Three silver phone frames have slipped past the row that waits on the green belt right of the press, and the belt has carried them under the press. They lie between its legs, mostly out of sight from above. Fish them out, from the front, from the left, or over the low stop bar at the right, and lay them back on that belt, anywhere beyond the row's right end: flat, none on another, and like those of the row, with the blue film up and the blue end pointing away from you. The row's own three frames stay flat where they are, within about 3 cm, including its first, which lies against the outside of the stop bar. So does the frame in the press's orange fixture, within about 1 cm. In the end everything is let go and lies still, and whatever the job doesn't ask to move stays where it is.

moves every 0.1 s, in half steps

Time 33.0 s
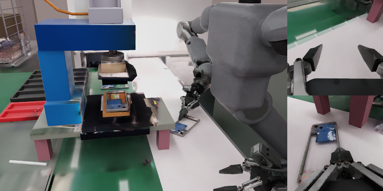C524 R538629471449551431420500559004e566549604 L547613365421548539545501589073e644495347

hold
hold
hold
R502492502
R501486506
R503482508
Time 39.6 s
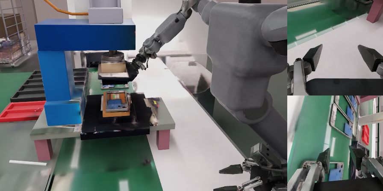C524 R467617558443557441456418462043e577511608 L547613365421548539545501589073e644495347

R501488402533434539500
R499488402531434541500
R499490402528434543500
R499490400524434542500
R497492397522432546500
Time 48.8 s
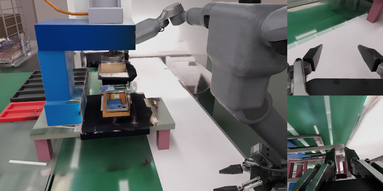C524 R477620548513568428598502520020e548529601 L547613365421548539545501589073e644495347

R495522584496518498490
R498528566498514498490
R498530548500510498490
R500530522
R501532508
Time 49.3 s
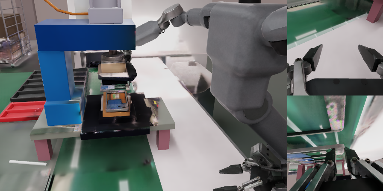C524 R476625561507567426599502511020e548531601 L547613365421548539545501589073e644495347

R502528498
R502524498
R502516498500500498519
R502512498500500498519
R500506498500500500516
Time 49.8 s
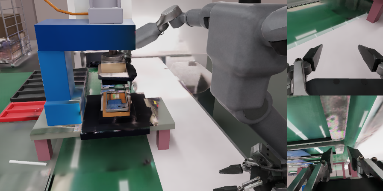C524 R476629561507567426599501511035e546532600 L547613365421548539545501589073e644495347

R502504498500500500505
hold
R502504498
hold
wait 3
R500486500
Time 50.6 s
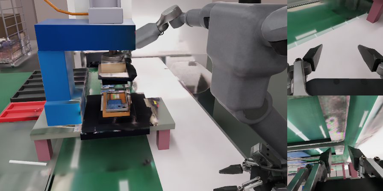C524 R477629560507567426599501511037e546532600 L547613365421548539545501589073e644495347

R502474502
R524454504500506500506
R546444506500512500506
R576440505498520502514
R596440500498522502511
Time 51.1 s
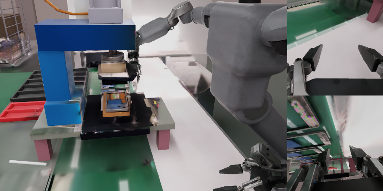C524 R488619562501568426600500501047e565526607 L547613365421548539545501589073e644495347

R594448500498520502513
R573456496498516504508
R547470496500510502507
R530478499500506500500e542474498
R510486497e514480499
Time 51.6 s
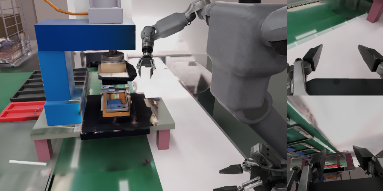C524 R502612562492567426600501491059e588521609 L547613365421548539545501589073e644495347

R506498503
hold
hold
R498498502
R498498502
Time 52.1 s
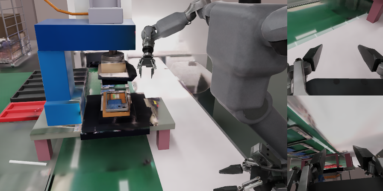C524 R503612562493567426600500491059e588520609 L547613365421548539545501589073e644495347

R498498502
hold
hold
hold
hold
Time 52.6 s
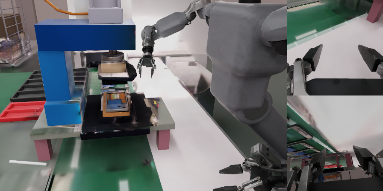C524 R503611562493567426600501491059e588520609 L547613365421548539545501589073e644495347

hold
hold
hold
hold
hold
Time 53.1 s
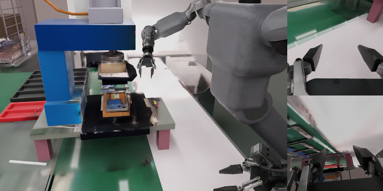C524 R503611562492567426600501491059e588520609 L547613365421548539545501589073e644495347

done
